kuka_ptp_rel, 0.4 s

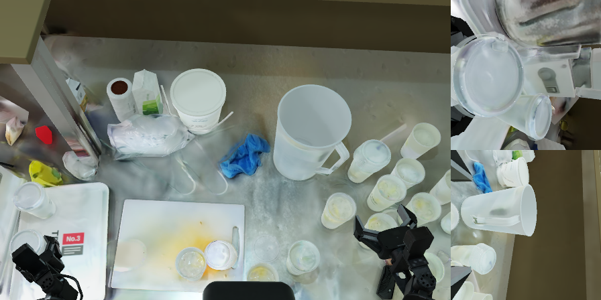R joints 21 -7 -44 -160 -22 63 38, 359 -326 293, 93 26 -26, 28 -96 1, 107. L joints 48 24 35 -127 59 20 40, 260 575 86, 59 63 -50, 73 -68 0, 77. Camera 22 42 1268, 44 1 -90, 5 -100 1

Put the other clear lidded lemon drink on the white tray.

L: PTP_REL {A1 -0.17, A2 -0.14, A3 -0.56, A4 0.56, A5 -0.54, A6 -0.45, A7 -0.29}
L: GRIP(35.7)
